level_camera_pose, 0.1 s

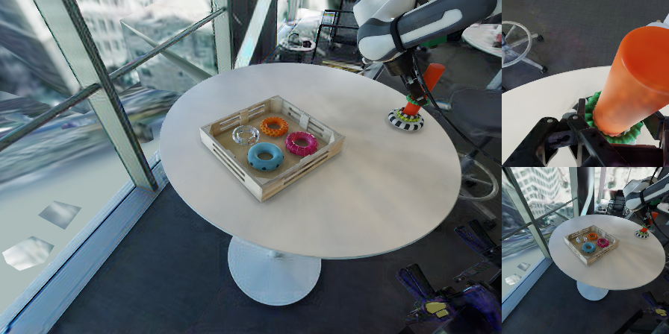R 518 383 658, 68 71 -19, -24 -4 -97, 63. Camera 479, 1 73 69, 100 -1 0
R630596415568571481476496403063

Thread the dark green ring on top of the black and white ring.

R629602416569571483475500403043
